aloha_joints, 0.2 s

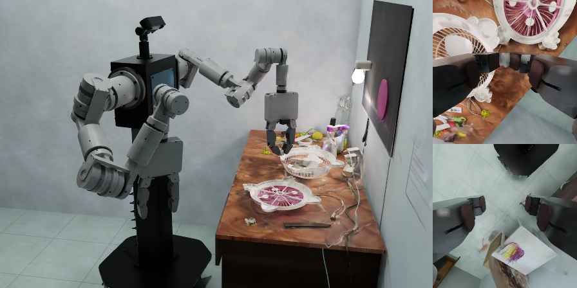R joints 154 -48 -106 -106 90 150 -85, 269 -444 93, -10 2 -99, 68 73 -5, 101. L joints -154 -99 132 -74 -42 117 -8, 591 164 139, 6 -10 -99, -76 -65 2, 21. Camera 947 -1678 862, -32 88 -34, 94 34 0
[-2.681, -1.730, 2.310, -1.284, -0.740, 2.048, -0.144, 0.21, 2.682, -0.835, -1.857, -1.856, 1.567, 2.612, -1.484, 1.00]

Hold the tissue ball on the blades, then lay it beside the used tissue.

[-2.706, -1.648, 2.127, -1.125, -0.603, 1.940, 0.020, 0.20, 2.682, -0.835, -1.857, -1.856, 1.567, 2.612, -1.484, 1.00]
